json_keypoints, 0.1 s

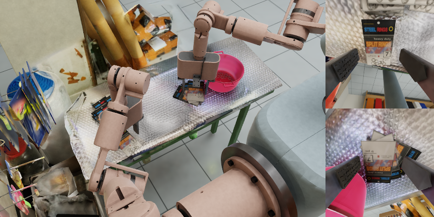R 518 -97 36, 0 0 -100, 58 81 0, 82. L 456 242 39, 0 0 -100, 22 -98 0, 81. Camera -88 414 959, 51 -31 -80, -51 -86 0
{"right": {"points": [518.6, -96.7, 156.4, 488.6, -138.1, 36.5, 547.9, -55.6, 36.3]}, "left": {"points": [456.5, 242.3, 159.0, 467.4, 192.6, 39.1, 445.5, 291.6, 39.0]}}

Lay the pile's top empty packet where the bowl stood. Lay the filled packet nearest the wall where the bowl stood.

{"right": {"points": [519.0, -99.2, 154.7, 490.5, -137.9, 34.8, 547.0, -60.5, 34.7]}, "left": {"points": [455.8, 242.8, 155.0, 466.8, 193.3, 35.0, 444.5, 292.3, 35.0]}}
